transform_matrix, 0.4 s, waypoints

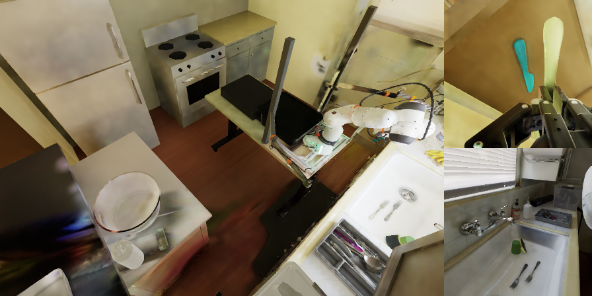R 211 477 165, -6 52 -85, -80 48 35, 11. Camera 283 -1214 1348, -49 39 -78, 63 78 0
matrix: -0.591 -0.804 -0.064 0.211 -0.707 0.477 0.522 0.477 -0.389 0.353 -0.851 0.165; gripper: 0.011

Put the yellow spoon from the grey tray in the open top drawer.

matrix: -0.571 -0.820 -0.038 0.182 -0.785 0.532 0.318 0.568 -0.241 0.211 -0.947 0.074; gripper: 0.000
